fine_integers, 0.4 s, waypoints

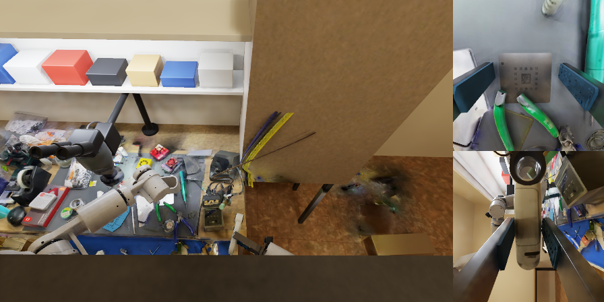R 256 -33 178, 51 86 0, 1 -1 -100, 31. L 485 269 16, 25 4 -97, 14 -99 0, 77. Base. Camera 60 1 882, 61 0 -79, 0 -100 0
25597,-3258,17792,-15352,4105,-4226,3075,48468,26894,1586,-30895,-2213,-3946,7737,0,0,0

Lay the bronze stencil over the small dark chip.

25575,-3238,17780,-15351,4108,-4221,0,48461,26952,1390,-30896,-2204,-3947,7827,0,4,1
